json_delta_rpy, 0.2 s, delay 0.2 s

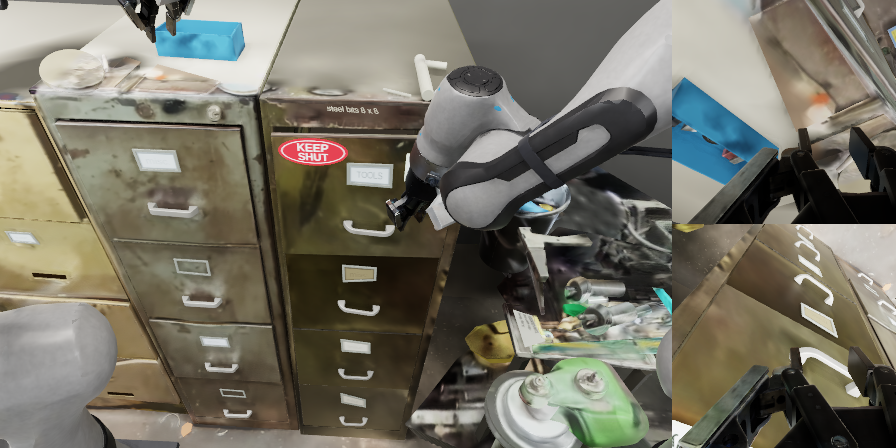R 451 -80 1260, 27 11 -96, -54 84 -5, 42. L 591 378 1561, 35 31 -88, -74 67 -5, 36. Camera -192 37 1828, 74 3 -67, 4 -100 0

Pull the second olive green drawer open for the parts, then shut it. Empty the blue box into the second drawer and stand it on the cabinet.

{"right": {"position": {"x": -3.3, "y": 10.9, "z": -35.2}, "rotation": {"roll": -5.7, "pitch": -3.3, "yaw": 4.8}, "grip": 0.49}, "left": {"position": {"x": 22.7, "y": -10.3, "z": 2.0}, "rotation": {"roll": 0.6, "pitch": -3.9, "yaw": 6.4}}}
